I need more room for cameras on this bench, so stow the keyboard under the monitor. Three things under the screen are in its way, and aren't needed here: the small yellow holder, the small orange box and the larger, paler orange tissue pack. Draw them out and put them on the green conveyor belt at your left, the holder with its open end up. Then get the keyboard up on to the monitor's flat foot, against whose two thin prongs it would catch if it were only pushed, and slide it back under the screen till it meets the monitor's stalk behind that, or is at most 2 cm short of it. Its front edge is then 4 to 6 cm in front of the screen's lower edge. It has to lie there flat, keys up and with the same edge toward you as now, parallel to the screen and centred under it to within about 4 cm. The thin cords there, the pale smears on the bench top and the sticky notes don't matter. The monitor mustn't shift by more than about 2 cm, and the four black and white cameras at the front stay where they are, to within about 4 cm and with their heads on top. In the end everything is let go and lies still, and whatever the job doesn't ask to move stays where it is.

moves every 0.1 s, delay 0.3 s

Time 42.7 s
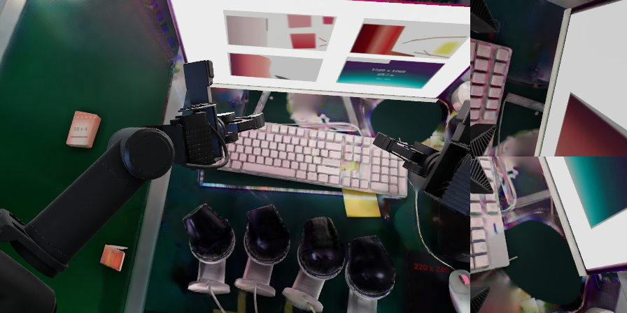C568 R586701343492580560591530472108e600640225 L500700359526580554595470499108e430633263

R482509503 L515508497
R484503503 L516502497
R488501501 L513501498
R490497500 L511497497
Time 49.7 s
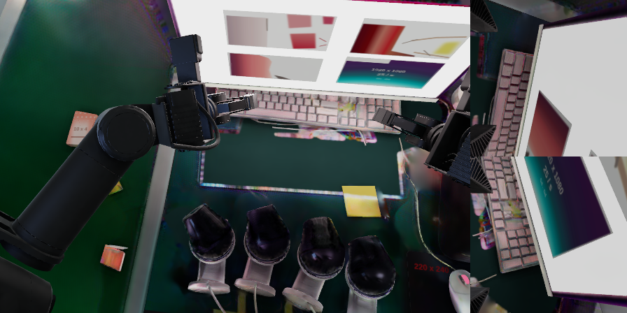C568 R583687350490579560592530475108e599637234 L497686361525580555595470500109e428632263

hold
hold
hold
hold
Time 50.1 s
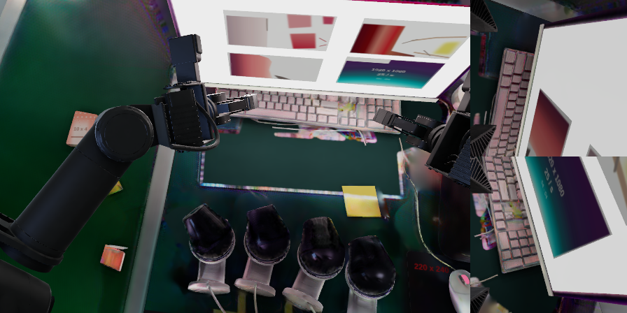C568 R583686349490579560592530475108e599637233 L497685361525580555595470500109e428632262

hold
hold
hold
hold
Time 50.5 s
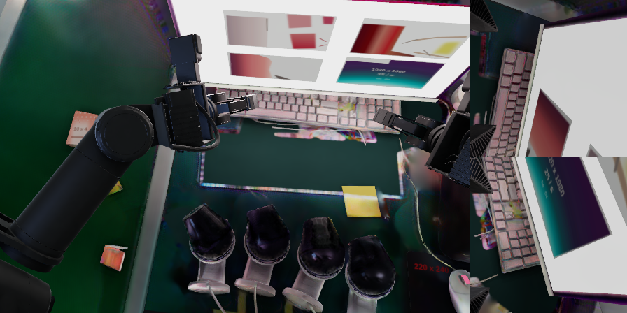C568 R583686349490579560592530475108e599637233 L497685361525580555595470500109e428632262

hold
hold
hold
hold
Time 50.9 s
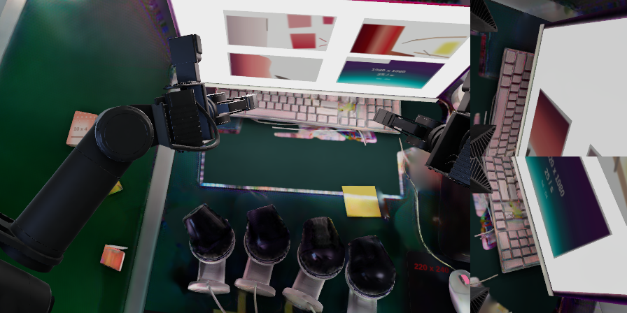C568 R583686349490579560592530475108e599637233 L497685361525580555595470500109e428632262

done
